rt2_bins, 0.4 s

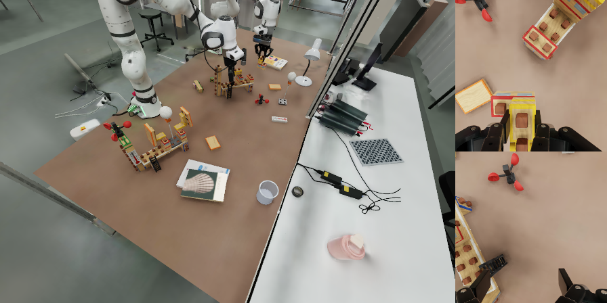R 445 -199 204, 15 13 -98, 41 -91 -6, 85. L 503 161 208, -2 -1 -100, -100 0 2, 32. Camera 865 -1173 860, -23 55 -80, 89 46 6

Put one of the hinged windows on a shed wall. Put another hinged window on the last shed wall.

0 143 47 109 123 143 69 11 110 86 130 128 128 49 255
